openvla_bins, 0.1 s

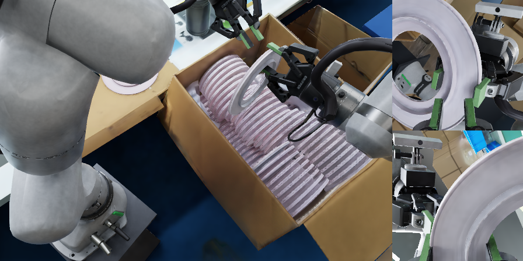R 165 -171 698, -74 -61 29, -30 68 67, 50. L 132 -211 696, 56 83 7, 70 -42 -58, 24. Camera 863, 0 -42 -91

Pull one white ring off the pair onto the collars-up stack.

126 130 126 138 136 125 28 129 128 132 116 130 121 70
